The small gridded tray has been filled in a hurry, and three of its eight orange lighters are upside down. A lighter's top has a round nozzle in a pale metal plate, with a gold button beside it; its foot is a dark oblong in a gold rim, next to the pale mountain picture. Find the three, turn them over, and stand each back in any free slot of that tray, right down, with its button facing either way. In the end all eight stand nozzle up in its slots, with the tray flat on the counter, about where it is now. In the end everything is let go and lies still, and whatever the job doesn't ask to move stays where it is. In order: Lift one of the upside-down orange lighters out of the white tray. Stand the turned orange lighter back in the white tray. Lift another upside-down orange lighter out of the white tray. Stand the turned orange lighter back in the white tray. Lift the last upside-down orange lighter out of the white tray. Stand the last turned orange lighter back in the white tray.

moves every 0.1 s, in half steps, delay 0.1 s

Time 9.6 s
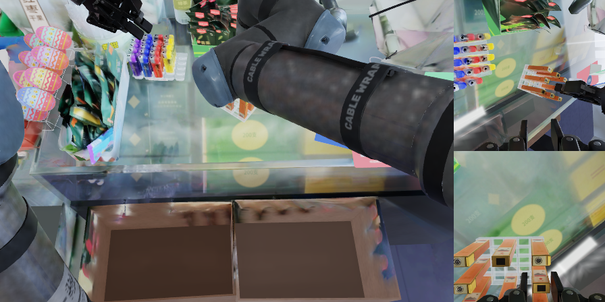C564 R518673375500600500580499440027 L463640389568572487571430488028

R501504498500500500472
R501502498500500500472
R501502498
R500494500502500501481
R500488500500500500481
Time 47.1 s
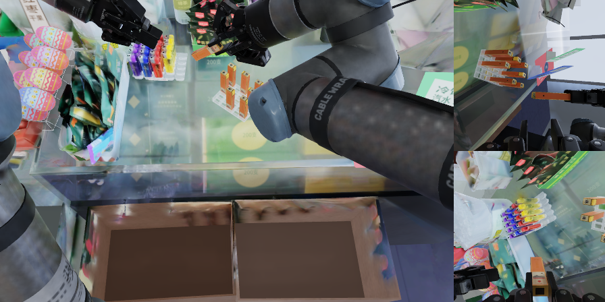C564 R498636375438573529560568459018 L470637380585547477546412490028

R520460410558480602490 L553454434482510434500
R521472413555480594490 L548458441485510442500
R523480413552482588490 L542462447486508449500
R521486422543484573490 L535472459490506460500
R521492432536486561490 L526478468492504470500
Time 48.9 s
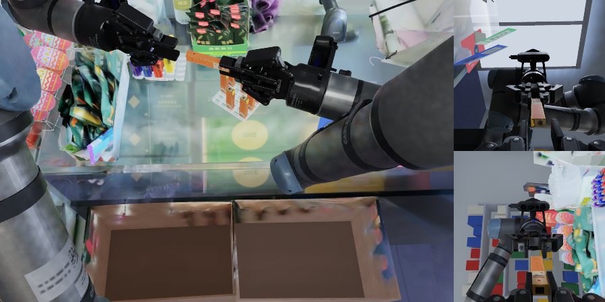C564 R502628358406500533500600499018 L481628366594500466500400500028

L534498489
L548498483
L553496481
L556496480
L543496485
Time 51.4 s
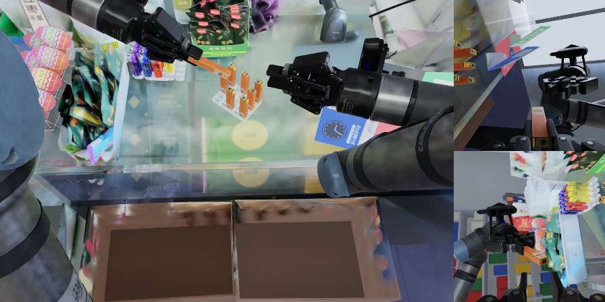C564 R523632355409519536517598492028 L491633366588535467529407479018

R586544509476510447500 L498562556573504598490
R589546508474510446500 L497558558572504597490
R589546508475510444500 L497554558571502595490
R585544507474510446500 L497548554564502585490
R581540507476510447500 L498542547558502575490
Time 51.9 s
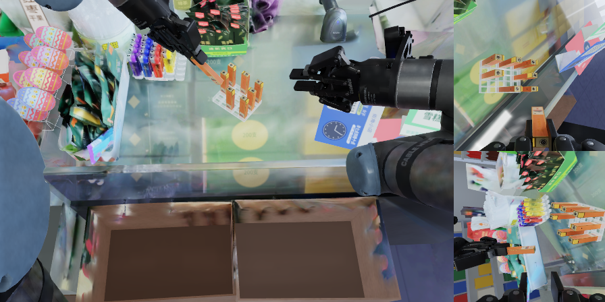C564 R536638357420547537542588479028 L491643373556581486566445449018

R574534506476510451500 L502544538546502557490
R566530504479508455500 L506548529535500543490
R556526504483508461500 L512558521522500528490
R545520503485506466500 L517566517512500517490
R532514502488504474500 L519578511505500509490
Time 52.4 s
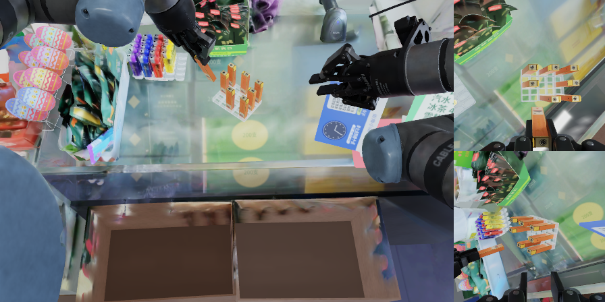C564 R546643358436569534560572467028 L492650379530595507577480440018

R522508501491504481500 L523586508
R513504501494502489500 L523586507
R506502501497502492500 L522584506
L518570504
L514556502
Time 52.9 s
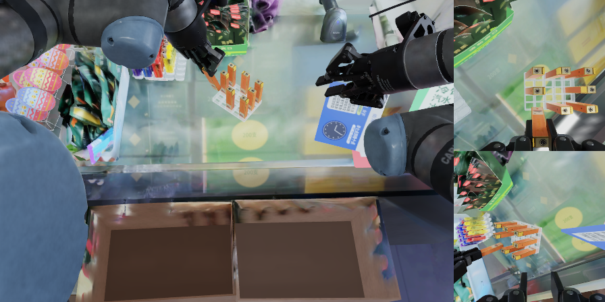C564 R550645358443576532566565463028 L495660380528596508578483439018

L510538502
L506526501
L503516499
L501512498
L501508498
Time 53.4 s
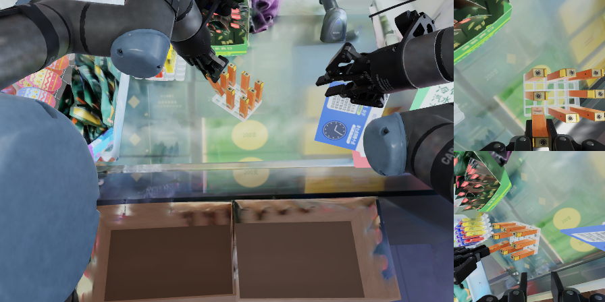C564 R550645359445577532567564462028 L496666381528596508578483439018

L500508500
L500506500
L500504500
hold
hold
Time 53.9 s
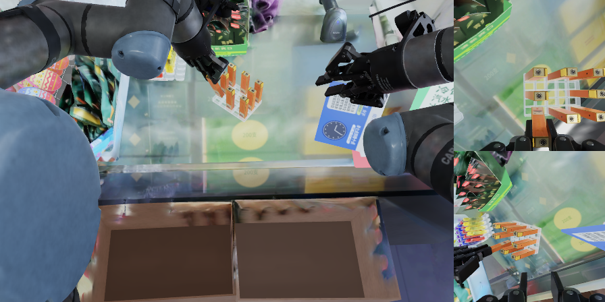C564 R550645359444577532567564462028 L496667381528596508578483439018

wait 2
L499504502502502501490
L499510502
L499514502
L499516502
L499514502
L499512502
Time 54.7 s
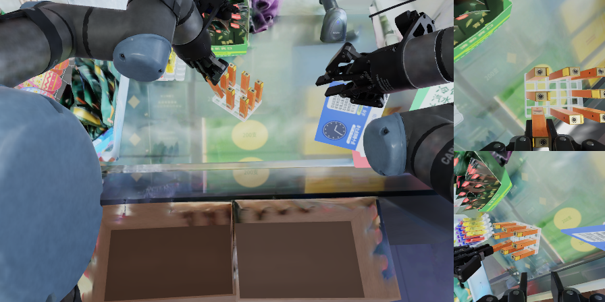C564 R550645359444577532567564462028 L496669381527596508577483439018

L496510500
L494508499
L492508498
L489508499
L489506499
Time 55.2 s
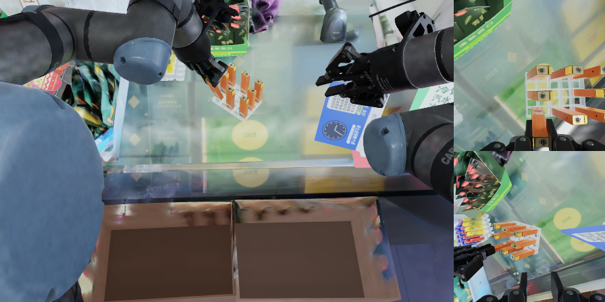C564 R550645359444577532567564462028 L496670381527596508577483439018

L487506500
L489504499501502503490
L491504500500502504490
L497504501498502508490
L501506503497500512490
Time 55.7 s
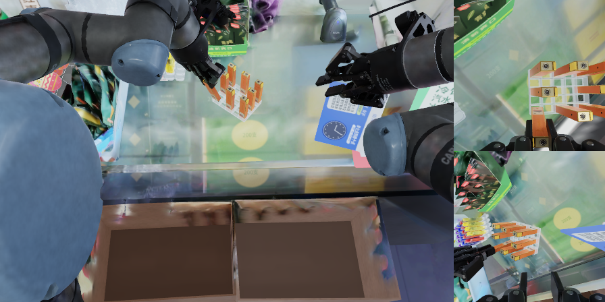C564 R550645359444577532567564462028 L494671381526596508577484438018

L507506503495500515490
L509506504494500517490
L509504504496500514490
L505504503498500510490
L504502502499500506490
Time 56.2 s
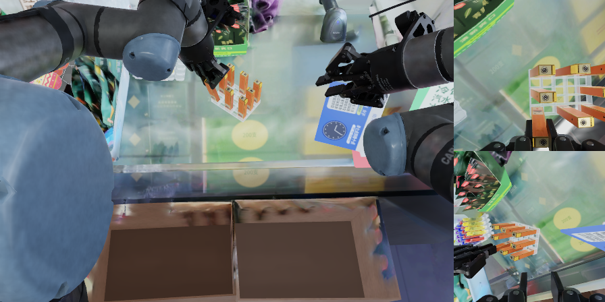C564 R550645359444577532567564462028 L495672381520598506578488438018

hold
hold
hold
hold
hold
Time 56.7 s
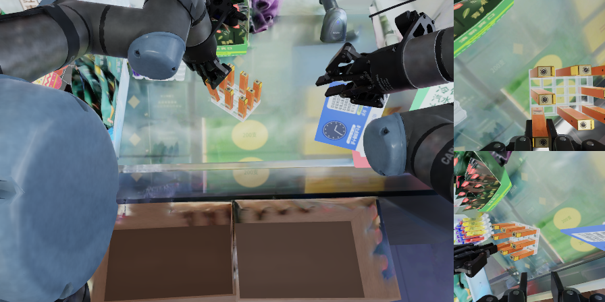C564 R550645358444577532567564462028 L495673381517598506578490438018

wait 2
L504502502498500504490
L505502503498500508490
L512504503495500515490
L515506505494500522490
L519506507493500525490
L519506507492500527490
L517506506493500523490
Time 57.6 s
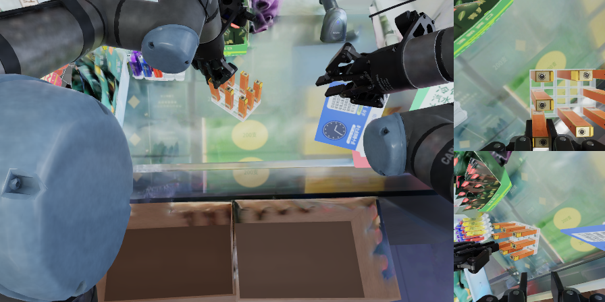C564 R550645358444577532567564462028 L497673382509600503579495439018

L515504505495500520490
L510502502496500514514
L506500501498500508510
L504500500498500504510
L502502501499500502510
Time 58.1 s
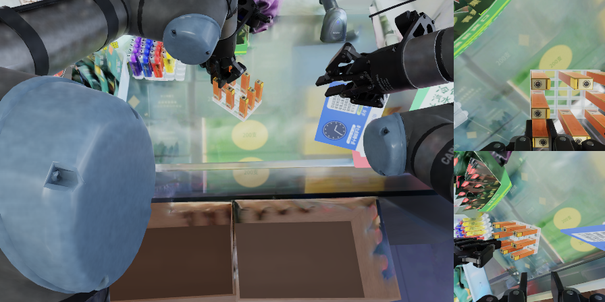C564 R550645358444577532567564462028 L499674383500600501579501439019

L502494501499500502509
L500486500
L498462499
L496442500
L479414503498496495500
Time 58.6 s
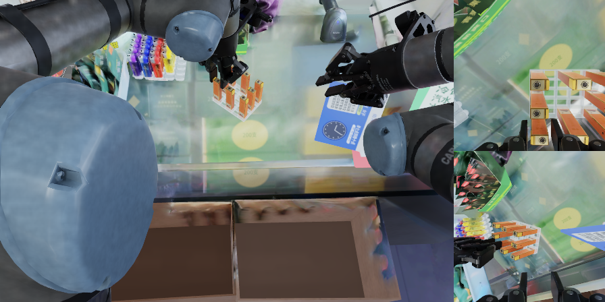C564 R550645359444577532567564462028 L499672383499600500579501439028

L464392505496492489500
L438380511491482476500
L416370514486474463500
L395376517480464449500
L381382519474456437500
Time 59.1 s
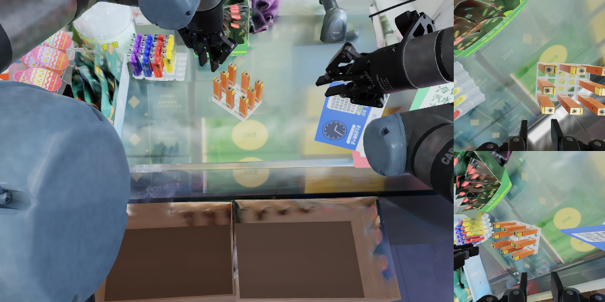C564 R550645359444577532567564462028 L493658384507600496582492444028

L373402522471450429500
L370420523471446425500
L376442524472448427500
L386460522474450433500
L407474519480460444500
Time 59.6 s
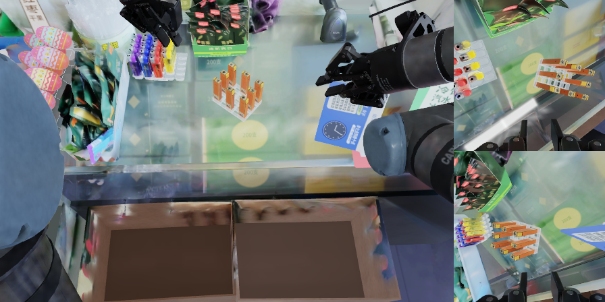C564 R550645359444577532567564462028 L475645386543590488584456469028

L427484515483468457500
L452494508489478471500
L471496506493488481500
L483498503496494489500
L493500501
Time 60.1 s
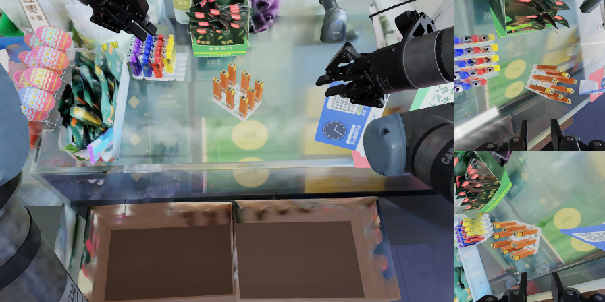C564 R550645359444577532567564462028 L465642389562578489576437486028

L495500502
hold
hold
hold
hold
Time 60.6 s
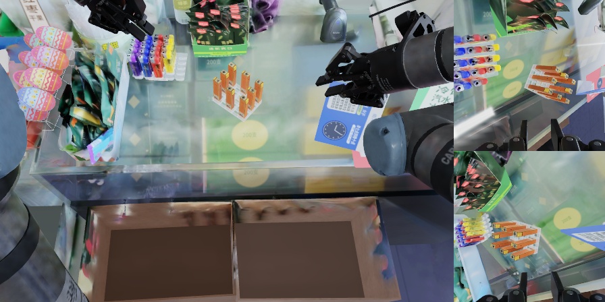C564 R550645359444577532567564462028 L464642389564576489575435487028

hold
hold
hold
hold
hold
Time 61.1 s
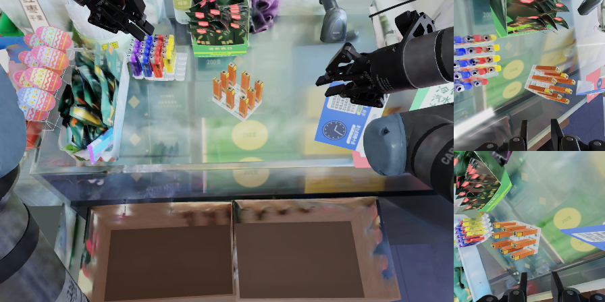C564 R550645359444577532567564462028 L464642389564576489575435487028

hold
hold
hold
hold
hold
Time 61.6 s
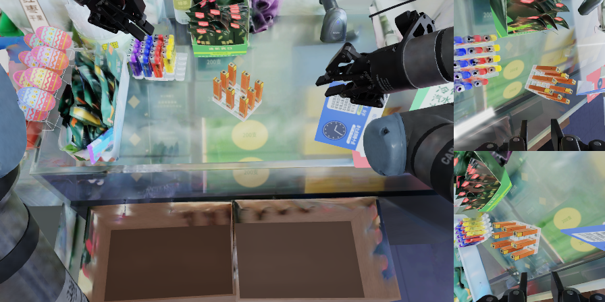C564 R550645359444577532567564462028 L464642389564576489575435487028

hold
hold
hold
hold
hold
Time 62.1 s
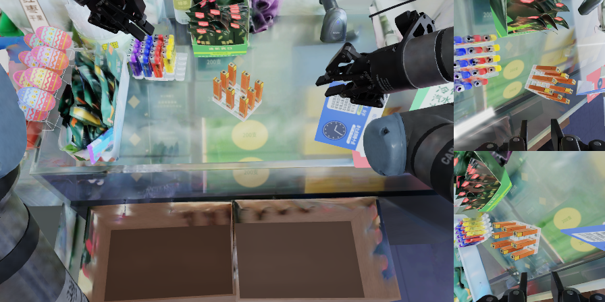C564 R550645359444577532567564462028 L464642389564576489575435487028

done
